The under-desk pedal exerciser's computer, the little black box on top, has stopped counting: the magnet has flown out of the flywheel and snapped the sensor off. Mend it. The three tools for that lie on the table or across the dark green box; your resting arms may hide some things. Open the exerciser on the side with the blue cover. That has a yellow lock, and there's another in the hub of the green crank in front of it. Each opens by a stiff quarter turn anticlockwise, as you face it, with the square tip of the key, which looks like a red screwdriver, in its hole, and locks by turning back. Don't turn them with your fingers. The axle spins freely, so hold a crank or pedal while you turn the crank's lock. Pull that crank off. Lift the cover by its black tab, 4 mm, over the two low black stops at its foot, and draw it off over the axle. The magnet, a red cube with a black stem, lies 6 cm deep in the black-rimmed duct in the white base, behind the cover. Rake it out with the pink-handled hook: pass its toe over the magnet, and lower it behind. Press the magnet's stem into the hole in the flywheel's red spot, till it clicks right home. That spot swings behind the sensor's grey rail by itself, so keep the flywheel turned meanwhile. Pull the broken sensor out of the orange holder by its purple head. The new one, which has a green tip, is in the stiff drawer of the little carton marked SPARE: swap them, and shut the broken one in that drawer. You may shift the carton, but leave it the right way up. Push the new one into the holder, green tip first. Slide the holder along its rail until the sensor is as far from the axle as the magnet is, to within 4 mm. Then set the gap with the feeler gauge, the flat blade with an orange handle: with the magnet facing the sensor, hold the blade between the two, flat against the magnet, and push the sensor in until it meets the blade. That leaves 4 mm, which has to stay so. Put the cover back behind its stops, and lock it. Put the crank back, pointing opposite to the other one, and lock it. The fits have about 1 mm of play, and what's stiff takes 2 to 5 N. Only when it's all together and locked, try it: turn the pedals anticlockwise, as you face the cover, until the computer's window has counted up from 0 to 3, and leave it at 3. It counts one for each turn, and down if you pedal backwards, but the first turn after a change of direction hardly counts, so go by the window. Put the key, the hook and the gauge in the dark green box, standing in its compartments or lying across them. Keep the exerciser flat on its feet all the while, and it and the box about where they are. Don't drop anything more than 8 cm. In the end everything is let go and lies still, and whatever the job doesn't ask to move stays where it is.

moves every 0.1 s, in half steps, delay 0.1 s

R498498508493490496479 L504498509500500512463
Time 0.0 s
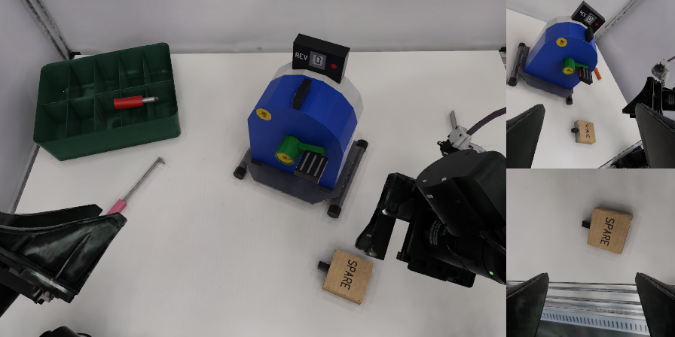C560 R538628290479585549592534480085 L453589291553496585561433458085

R499494515488482493479 L506494519500502525463
R498490529481468489484 L509492534499504540473
R495476538480458491500 L507484545502506551500
R496468545480448498500 L510484549504512555500
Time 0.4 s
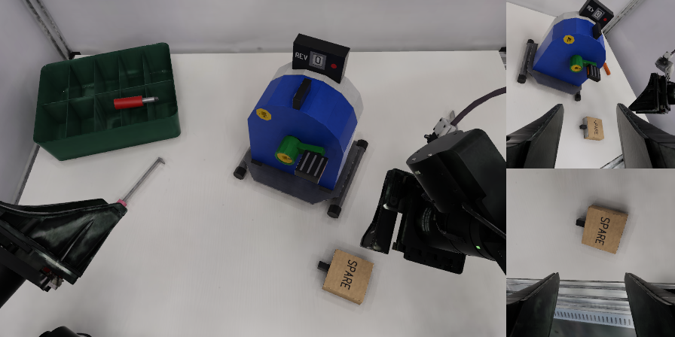C560 R539630295480590538595528483064 L454589297552507585570440462049

R497470546478442502500 L515486547505520557500
R503476552479440509500 L514488553505524557500
R506478556481436514500 L510488560505526557500
R512480561485438524500 L505492569506528556500
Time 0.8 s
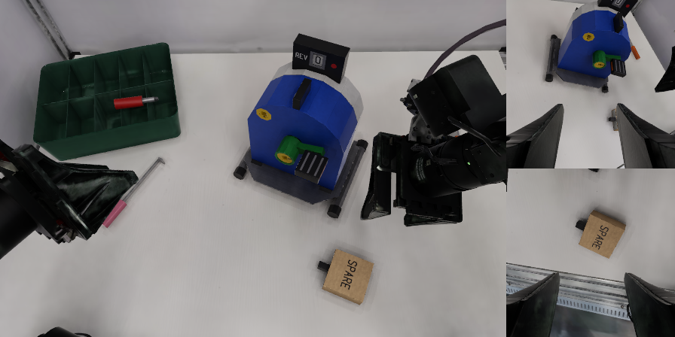C560 R540628306473594523596528499064 L456588306554523581581459458049

R516480566488438530500 L504496573505530553500
R509482542495450527500 L502494547507526541500
R512482541500454530500 L499494547508530536500
R514482542504458534500 L496496553509532534500
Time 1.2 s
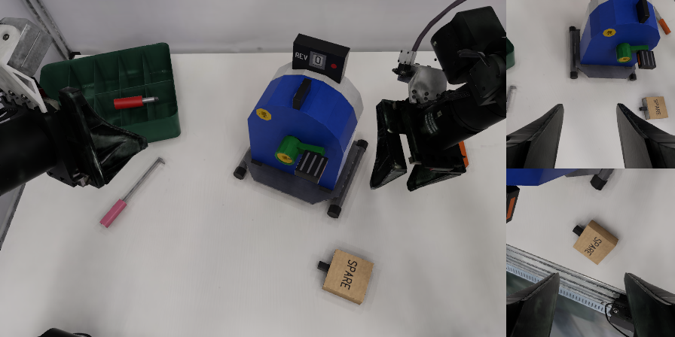C560 R544629317460591511591538515064 L457591318555539574583475451049

R514478546504464534500 L493488551509528530500
R525486559508468536500 L493494562510530528500
R528490554509468537500 L494510565505532528500
R525486550511470538500 L489508562504532525500
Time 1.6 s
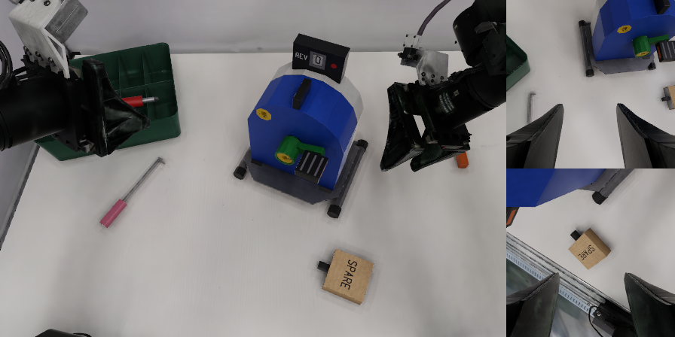C560 R549629326447585506583549527064 L456593329557548567580486442049

R532488554518476537500 L487506566508534523500
R536492551523482538500 L487510566507534520500
R536492551525486539500 L484514567508536518500
R535494560526490539500 L480520569507536515500
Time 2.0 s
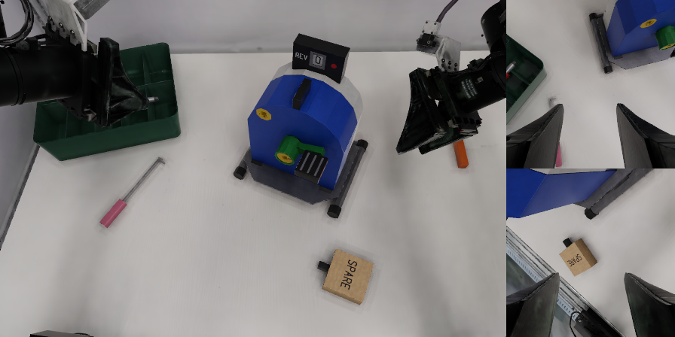C560 R557632335436577508574558535064 L453597342558555560574495433049

R533498573529494539500 L479522568507536513500
R529500575529496539500 L478524565508536511500
R516494559524496531500 L487512541508530507500
R505494566522500530500 L486516538510528503500
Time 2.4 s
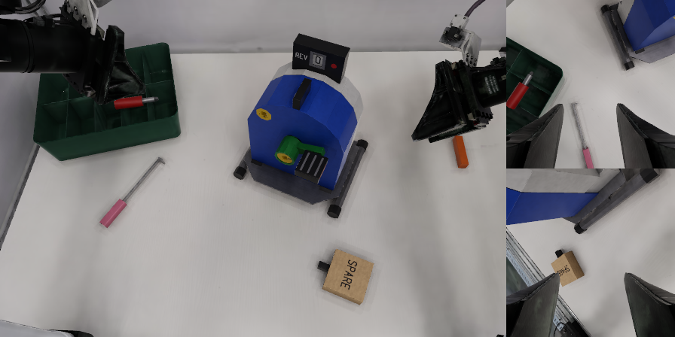C560 R564636344427566514566565539064 L449604354561559552566499424049

R496494573520506529500 L482518538508528502500
R496500587517510532500 L475522555509530500500
R495498572512510527500 L480518546507524499500
R490496565508514523500 L481528540506526497500
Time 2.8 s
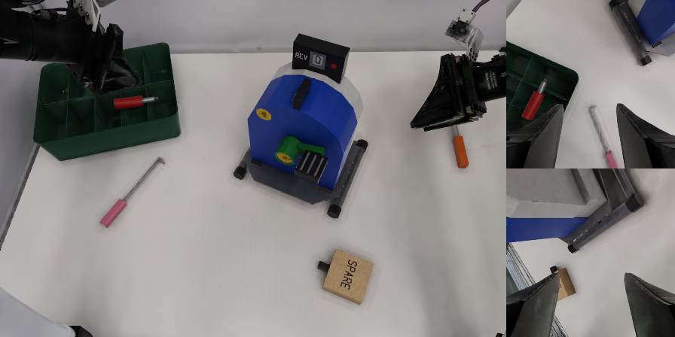C560 R564640353421559519561569540064 L445609363564561548558503419049

R481492556505516521500 L480528532507526495500
R472490560503518520500 L475526546510528494500
R475494546499514518500 L478520536508524493500
R467500539495512518500 L478530531508524493500
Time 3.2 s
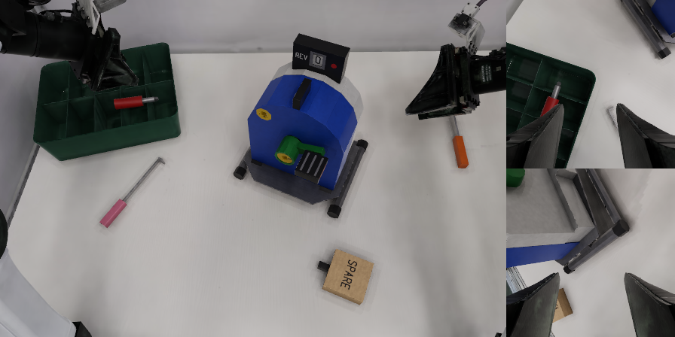C560 R565641361422555528562570535064 L440617370567561543551504414049

R457506533489512519500 L478532527509524491500
R448506533488514521500 L473534537512526491500
R454504525490510518500 L476524530510520490500
R455500528492510519500 L476532528508520489500
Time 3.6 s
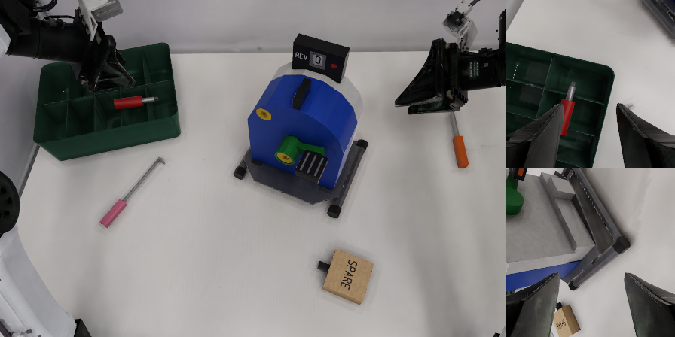C560 R560643365422554531561574527064 L435625377570560539544506411049

R456492531494512519500 L477534522509520487500
R452496533491514520500 L473536529512522486500
R457496524492508519500 L477528522510518485500
R451488528493510521500 L474536518509518484500
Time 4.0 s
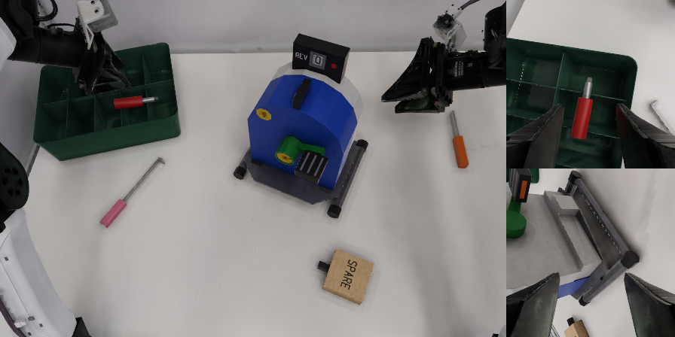C560 R555644369421551534559578519064 L430634382573558536538508408049

R444486531492512523500 L473536515511518483500
R449490527492512523500 L481524514511516483500
R437484527490512526500 L488512505509512484500
R431476531491514529500 L498494495505508487500
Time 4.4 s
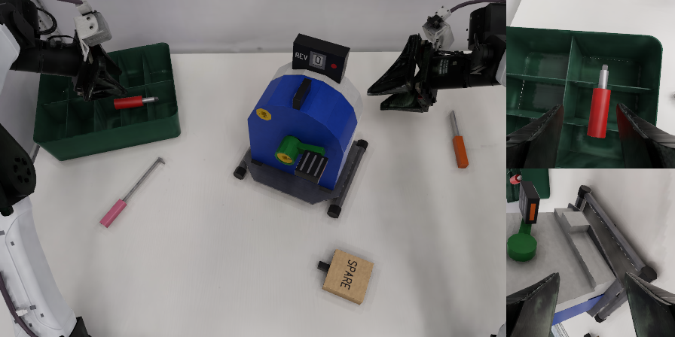C560 R549645372420548537555583510064 L425642386576556533534510406049

R424470531488516534500 L509476491505508487500
R420464529487514536500 L511470492505506487500
R439460524494510528500 L509472491505504487500
R446456520496508528500 L509476491502504488500
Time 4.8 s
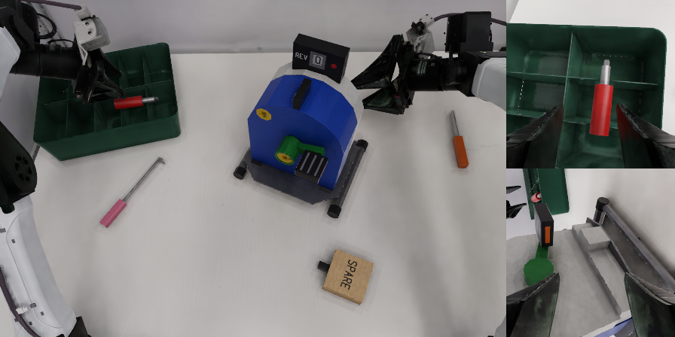C560 R538644375418541540544590498064 L425642386577554533532511406049

R456460514497506526500 L508480490502504488500
R457464508495506525500 L505482491500502491500
R458462506497502521500 L500486496501500494500
R461460504501500519500 L500490500
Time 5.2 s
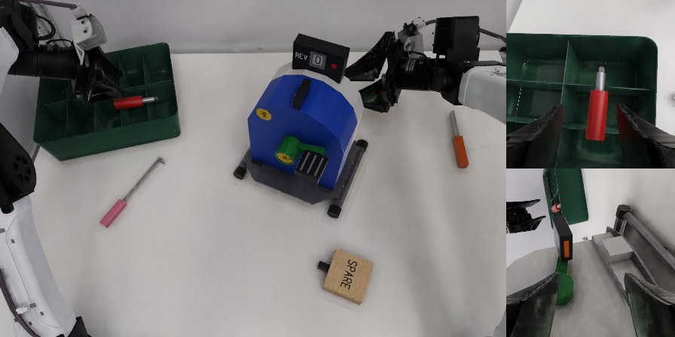C560 R533643377417535543535593491064 L426640384580550532531509406049

R467460502502500517500 L499492502
R470466500501498514500 L499494502
R474468497501498514500 L499496502
R471466498504498514500 L499496502
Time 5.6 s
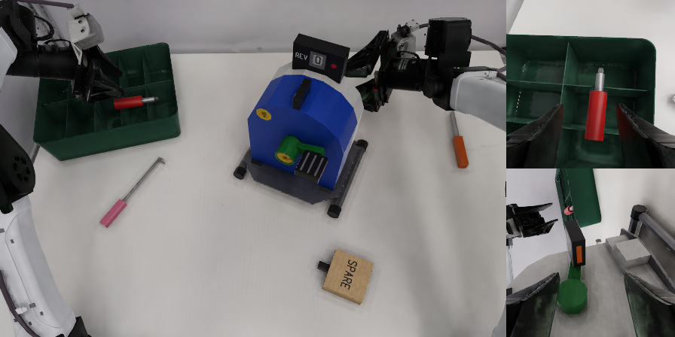C560 R530640378416531544529595487064 L427640384581550532532509406049

R474468497504498514500 L499494502
R478472495504496509500 L499496502
R484472496505496507500 L499496502
R489474496509496505500 L499496502
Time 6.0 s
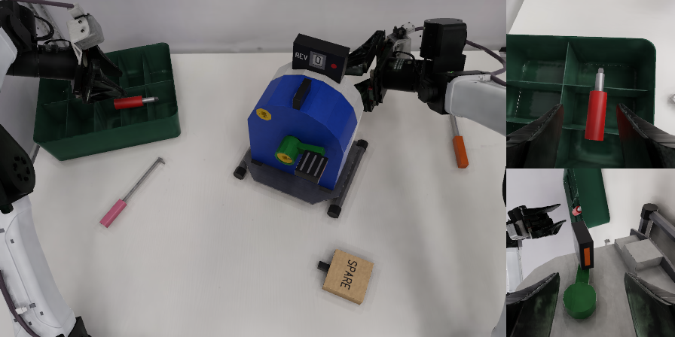C560 R528640377415529544525596485064 L427640384581550532532509406049

R490476497509496505500 L499496502
R491476495510494503500 L499496502
R491478495508494502500 L499496502
R491480495506494501500 L499496502
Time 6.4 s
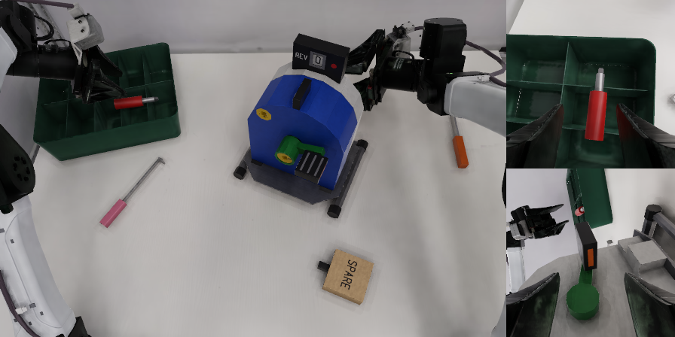C560 R527639377414527544524596486064 L426640384581550532532510406049

R495482497506496501500 L499496502
R498484499
R501484503
R501486503
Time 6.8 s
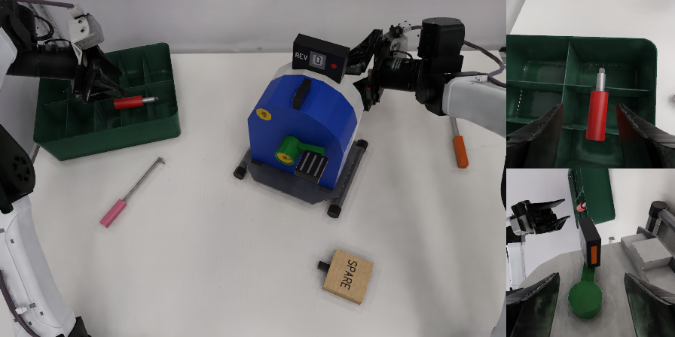C560 R526638377413526542523597488064 L426640385581550532532510406049

R503488504
R503488504
R503488504
R501488503
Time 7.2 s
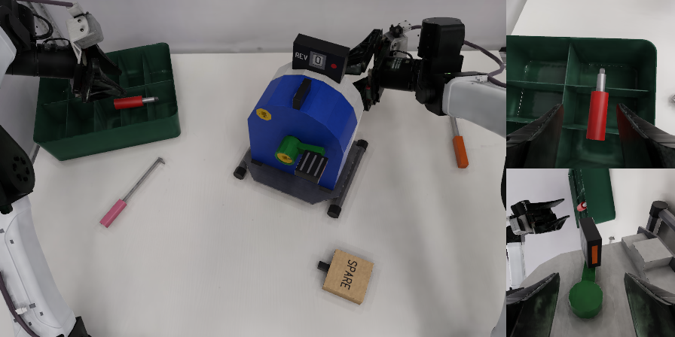C560 R526638377413526542523597488064 L426639385581549532532510406049

R501490503
R501494503
R503498504
hold
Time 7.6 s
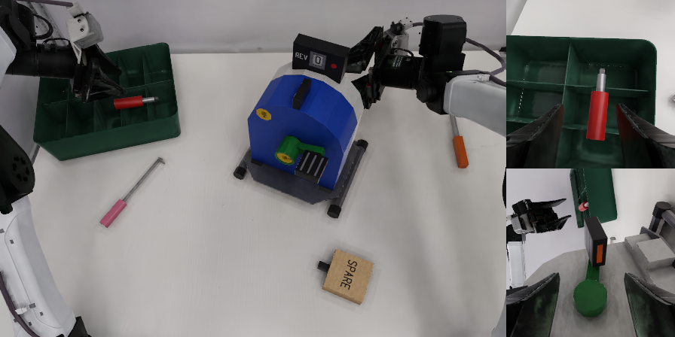C560 R526637377413525543523597490064 L426639385581550532532510406049

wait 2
R502504501
R502504501
hold
R500504500
R484510505 L496524498496502500500
R466514511 L490546497489502499500
R452520517 L489564494486504497500
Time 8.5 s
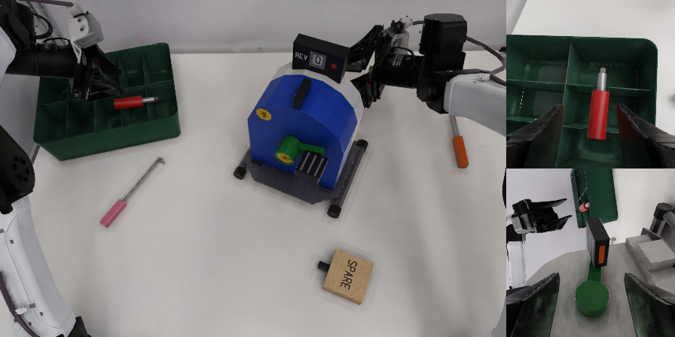C560 R526636377413525543523597491064 L426638385580550533532511406049

R440528522 L489590492480504496500
R436544524493502501500 L492608486476502494500
R442562527488504500500 L493610485474502493500
R461566525487506500500 L494584485481502494500
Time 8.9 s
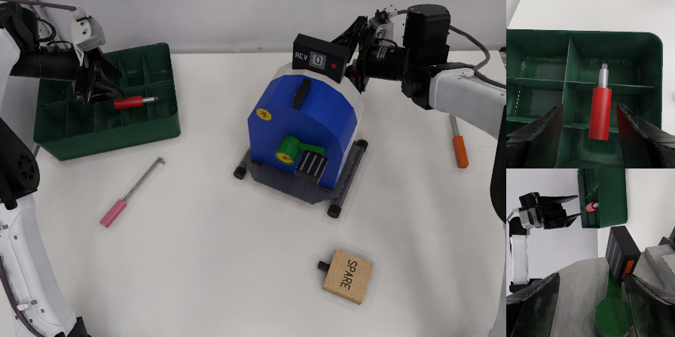C560 R517634379412523542523597495064 L426645385581551530531507405049

R473558517487506500500 L495568488484502496500
R483546511489504499500 L495558488487502495500
R493538512491506500500 L495550488489500496500
R497538514491506500500 L494548490489500496500
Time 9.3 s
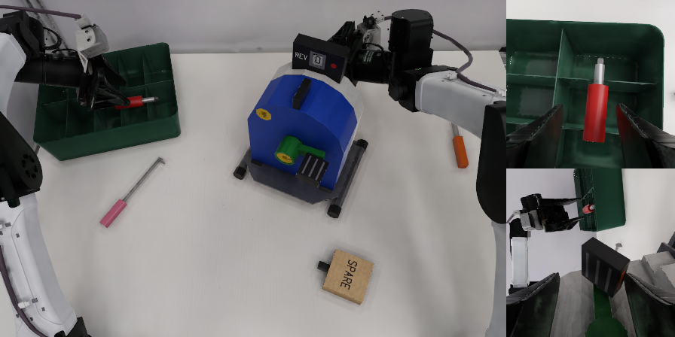C560 R514636380412524541523597494064 L426647385581551529531505405049

R496542511491506500500 L494548490489500496500
R495542509491504500500 L495548488489500496500
R494530506494502499500 L497542489490500497500
R493514501 L501524489492502498500
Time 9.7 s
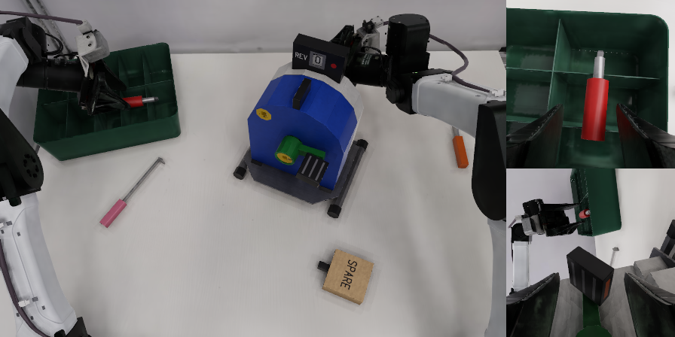C560 R514641382413526543523597489064 L424653384582551527531500405049

R494498499 L505506496
R496492500502500501460 L504496500500502500460
R498492499502500501460 L504490502503500499460
R500494500500500500460 L503486504504500500463
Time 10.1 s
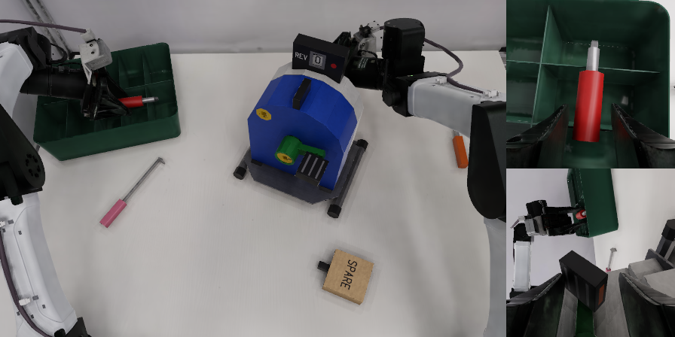C560 R513641382413525543523597489038 L424656383582551525531498405022

R503498499500500500470 L503486504503500499479
R503496499500500500469 L504486502503500499479
R503498499500500500469 L504486502503500499479
R500484500 L503456504511500501490
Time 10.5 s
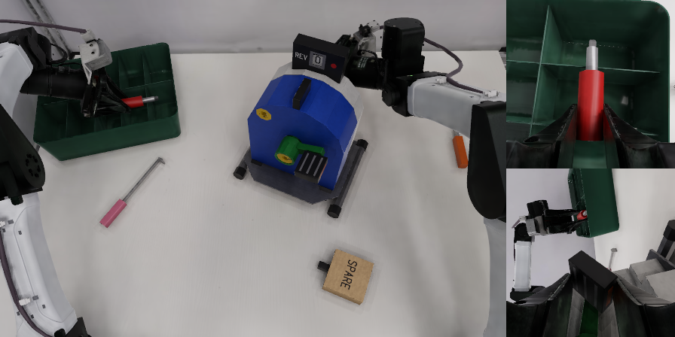C560 R513641382413525543523597489038 L424656383582551525531498405022

R497472501 L503426504516500504490
R497470501 L503420504518500505490
R497470501 L519400499522502514490
R500474500 L536392492522504521490
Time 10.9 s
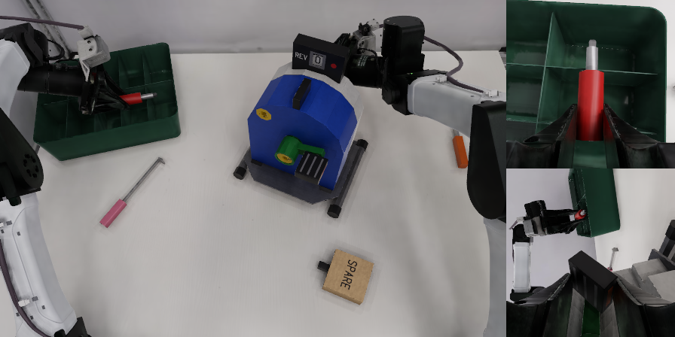C560 R513640382413526542523597489038 L424650384581551528531503405022

R500476500 L543400487522504526490
R500476500 L565418485518504533490
R500476500 L576442482515504540490
R500476500 L560466487509500537490
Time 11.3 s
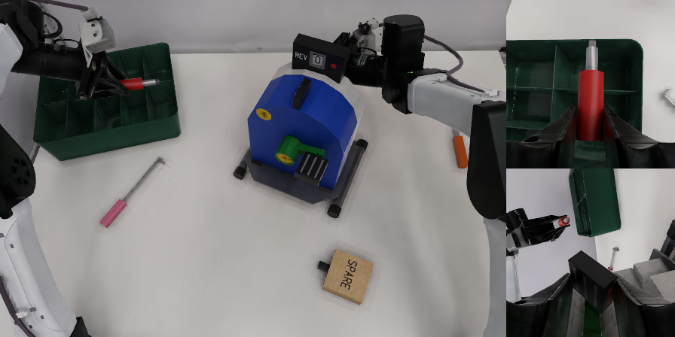C560 R512640382413526542523597489038 L433638380576559528525514404022

R500476500 L558474486510496540490
R500476500 L553476483514492542490
R500480500 L536478483514490537490
R501482498 L540464481522486539490
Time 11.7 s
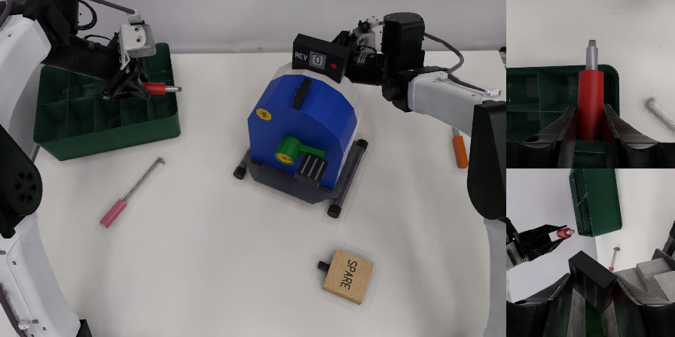C560 R512639382413526542523597489038 L444638374565572526519518403022

R501488498 L546454482528486540490
R503494499 L536462483526484535490
L539454483532482533490
R501504498 L536450481537478532490
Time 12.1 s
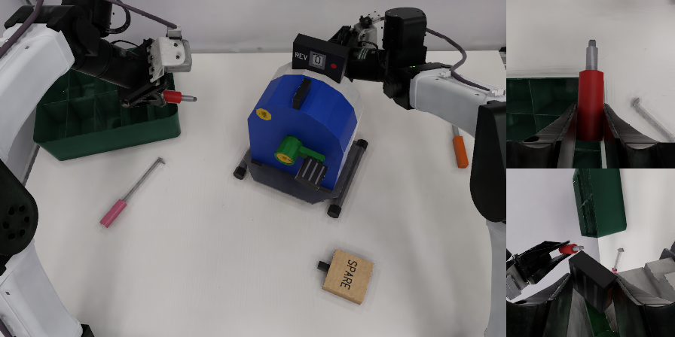C560 R512636382413525543523597489038 L454634367552579532514529405022

R501504498 L522460485533476527490
R504486497 L523448478539474524490
R507468495 L526440478546472520490
R507464492 L515450481541472518490
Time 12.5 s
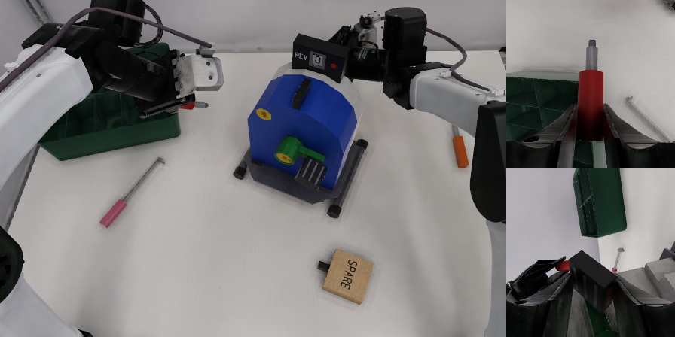C560 R512636382413526543523597489038 L459631359539581543514541410022

R514454487 L514442474545470513490
R521450482 L514436474553468508490
R519460483 L505450478545470506490
R528464479 L503442470550466500490
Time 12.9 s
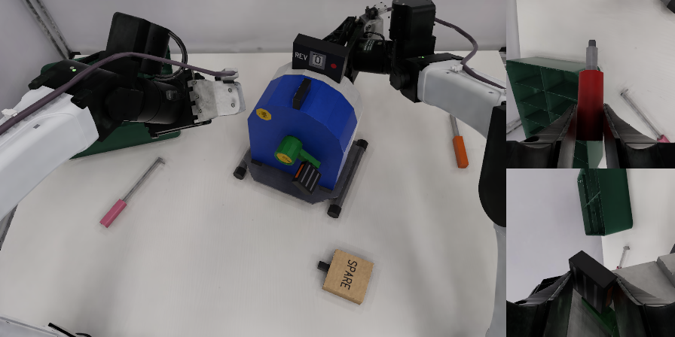C560 R515629381414526544523597489038 L463628349529577556515555418022

R536468476 L503434470556464494490
R530476478 L495448477549466495490
R542482473 L493442467550466488490
R551488469 L491438466555462482490
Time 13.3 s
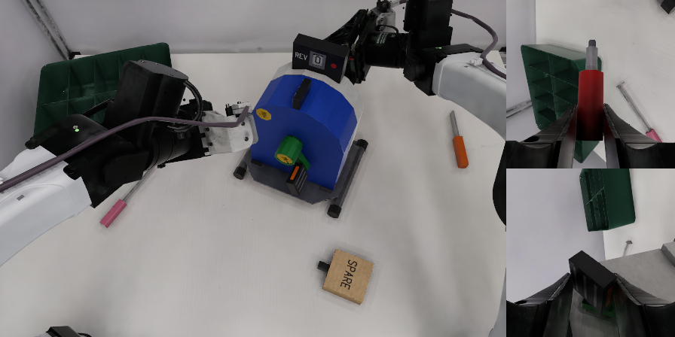C560 R519625379414527543524596488038 L465624341525567570519567429022

R542492473 L486452476546466482490
R546504470 L484454466547466476490
R549514470 L479452468551464469490
R541514475 L482458458558462470490
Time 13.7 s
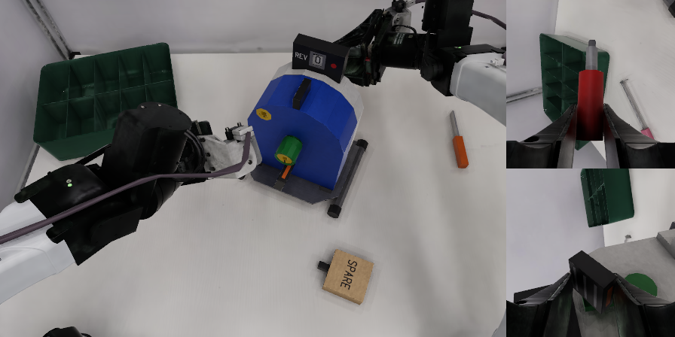C560 R525624376414526543524596488038 L463622333520554582528577443022

R529514480 L494454453562464470490
R514510487 L510442474563466477490
R510510490 L518442492560468483490
R510510490 L526440507553472490490
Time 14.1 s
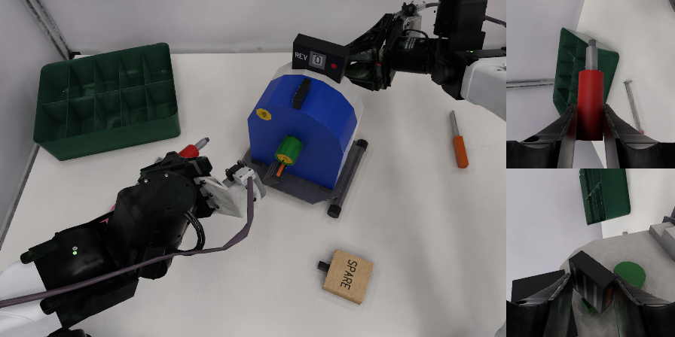C560 R528625374414526543524596488038 L467621324518534592534586462022

R510510490 L532444517549476497490
R510510490 L539452517545478506490
R510510490 L543458512540482510490
R509510491 L546468503536482513490
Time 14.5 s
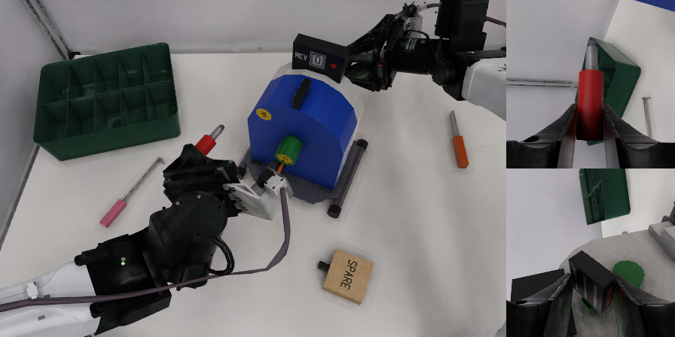C560 R529625374414526543523597488038 L475618327513518597528594478022

R504506493 L546472495534482512490
R510516490 L540476490533480511490
R519526486 L534480487529480509490
R525536484 L525484496526482507490
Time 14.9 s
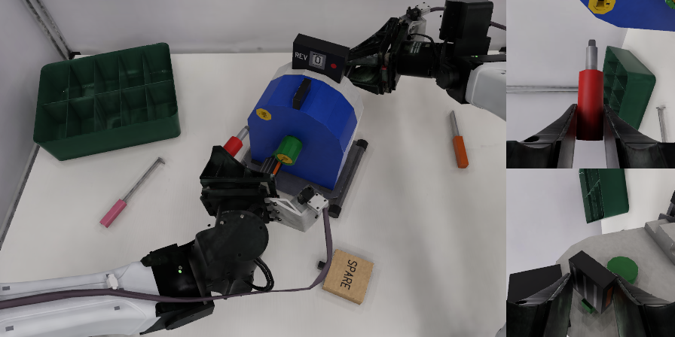C560 R531627373413525543523597489038 L485621326511510599512599489022

R522540485499498497490 L516486504520482504490
R515534490 L509484509518484501490
R506522494 L505482512515486497490
R500516496 L500480512512488495490
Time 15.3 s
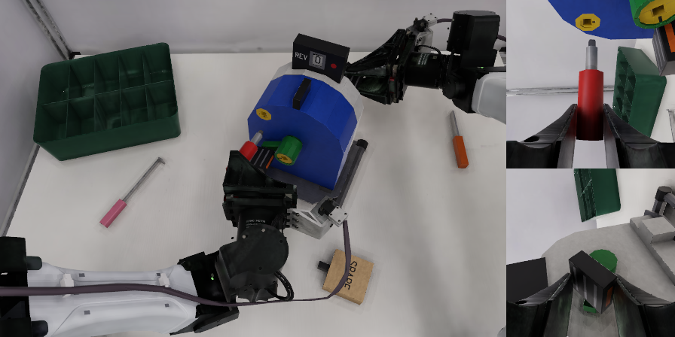C560 R534631371414526543523597489038 L489624326508505600502600495022

R500512496 L500484513510488494490
R500512496 L497486514508488493490
R500512496 L497492514507490495490
R500512496 L496494511507490495490
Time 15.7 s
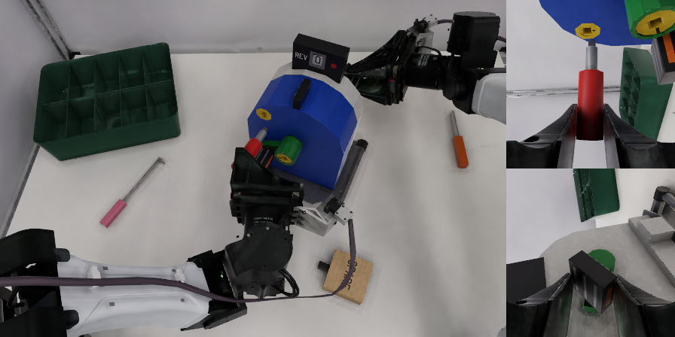C560 R534631371414526543523597489038 L490624328507503600498600497022

R500512496 L495488509507492492490
R500512496 L494484506507492488490
R500512496 L495482504507492488490
R500514496 L494482503508492486490
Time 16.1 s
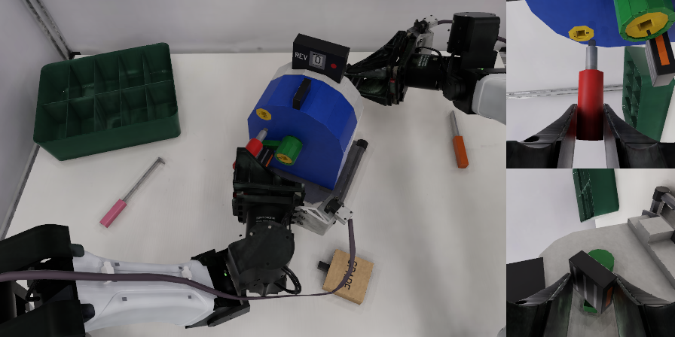C560 R534631371414526543523597489038 L490625329507503600496600497022

R500514496 L494482503508492486490
R500514496 L492486502505492487490
R500512496 L492488502503494490490
R500512496 L493494501501494494490
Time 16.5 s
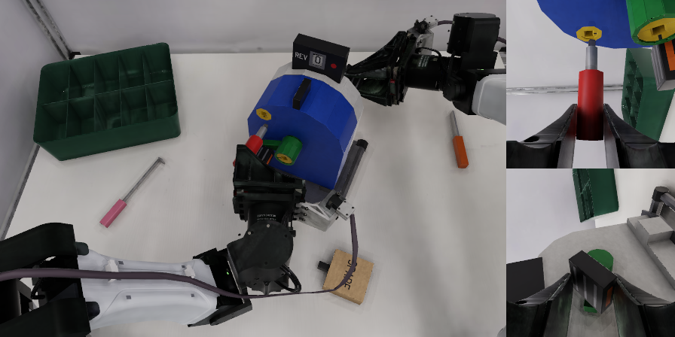C560 R534632371414526543523597489038 L490623329505501600500600499022

R500512496 L496498500
R500512496
R500512496
R500512496
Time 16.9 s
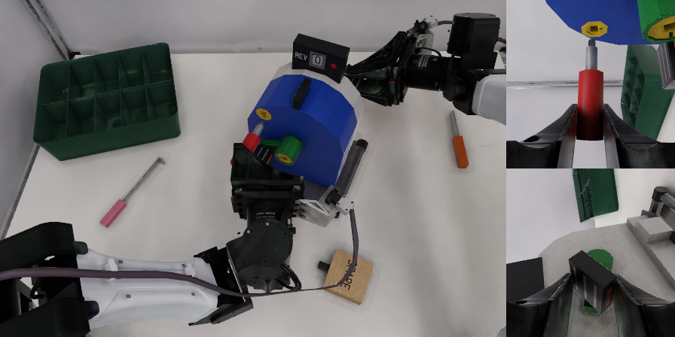C560 R534632371414526543523597489038 L490623329503500600501600500022

R500512496
R500512496
R500512496
R500512496
R500512496
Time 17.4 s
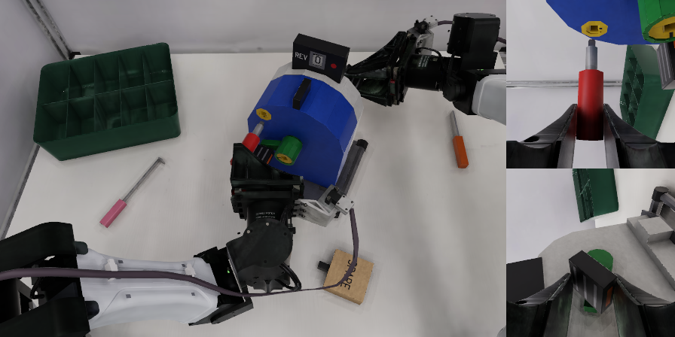C560 R534632371414526543523597489038 L490623329503500600502600500022

R500512496
R500512496
R500512496
R500512496
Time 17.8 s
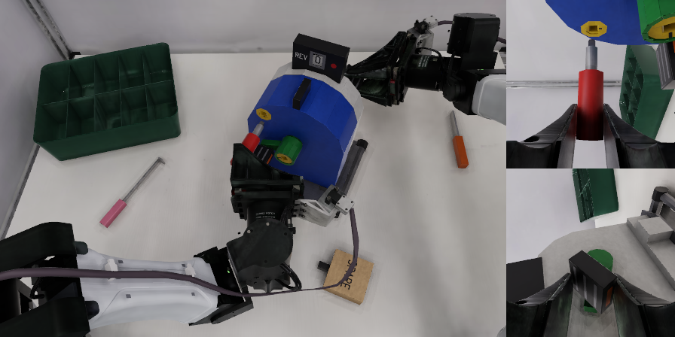C560 R534632371414526543523597489038 L490623329503500600502600500022

R500512496
R500512496
R499512497500496500514
R500512496500496500510
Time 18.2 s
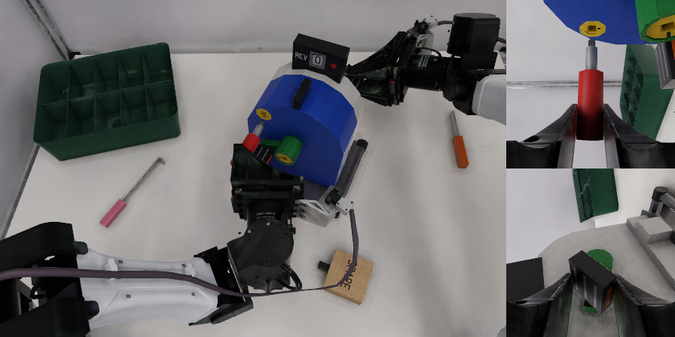C560 R534632371414526543523597489038 L490623329503501600501600499022

R500512496500496500509
R500512500
R496514503
R496514503
